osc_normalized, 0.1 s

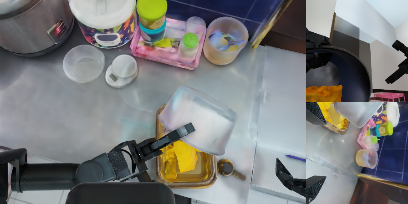R 263 -447 304, 75 29 -60, 37 -93 0, 103. L 296 -139 368, 45 -80 40, 23 -32 -92, 8. Camera 141 -48 1115, 29 2 -96, 8 -100 0

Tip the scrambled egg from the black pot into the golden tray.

[0.000, 0.000, 0.000, 0.000, 0.000, 0.000, -1.00, -0.010, 0.008, 0.021, -0.002, -0.009, -0.010, 1.00]
